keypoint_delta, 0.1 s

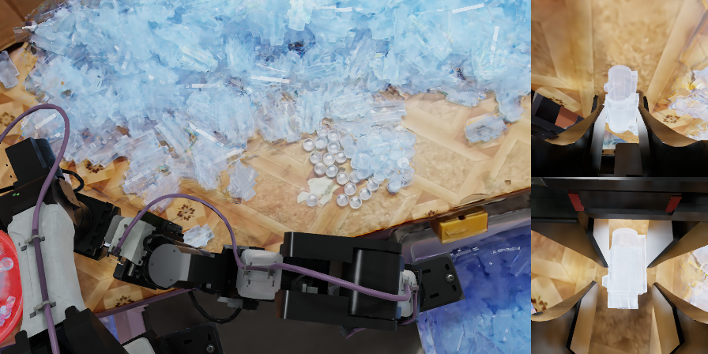R -218 1037 75, -85 44 30, 33 1 94, 56. L -248 1010 88, -1 100 -2, 35 2 94, 32. Camera 1058, 0 98 18, 100 0 0

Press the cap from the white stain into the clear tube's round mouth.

R499500501498499499503498507 L500501500498500493503500507
